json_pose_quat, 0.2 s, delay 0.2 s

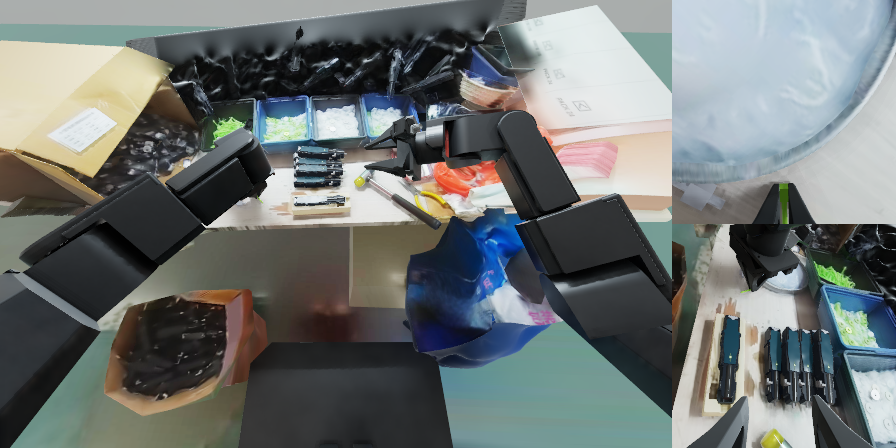R 585 -43 156, 22 87 -43, 90 -2 43, 36. L 602 226 13, 12 8 -99, 65 -76 1, 4. Base. Camera 219 24 528, 50 0 -87, 0 -100 0
{"right": {"position": [0.585, -0.043, 0.156], "rotation": [0.213, -0.522, -0.667, -0.487], "gripper": 0.036}, "left": {"position": [0.602, 0.226, 0.013], "rotation": [0.019, -0.935, -0.348, -0.071], "gripper": 0.004}, "base": [0.000, 0.000, 0.000]}

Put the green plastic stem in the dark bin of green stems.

{"right": {"position": [0.585, -0.044, 0.155], "rotation": [0.214, -0.523, -0.667, -0.486]}, "left": {"position": [0.600, 0.225, 0.013], "rotation": [0.019, -0.934, -0.351, -0.066], "gripper": 0.000}}
